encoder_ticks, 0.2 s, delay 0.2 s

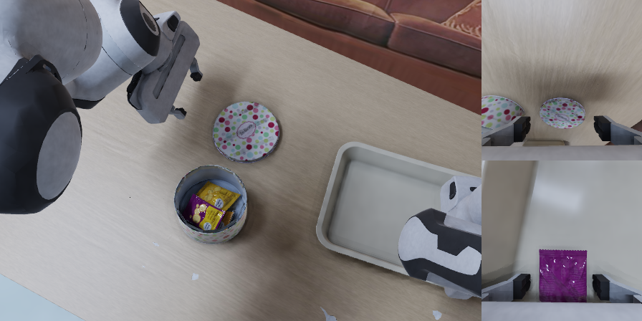R joints -19 34 13 -125 -17 157 -56, 542 -262 15, -1 1 -100, 95 31 -1, 74. L joints 7 31 7 -113 -47 130 -5, 586 293 95, 7 -51 -85, 99 14 0, 78. Camera 173 -25 873, 38 19 -90, 44 -90 0
1836,2436,2191,624,1859,3833,1412,74,2124,2398,2128,759,1509,3522,1993,78

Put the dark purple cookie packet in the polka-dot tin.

1846,2443,2182,633,1852,3838,1421,63,2124,2398,2128,759,1509,3522,1993,77
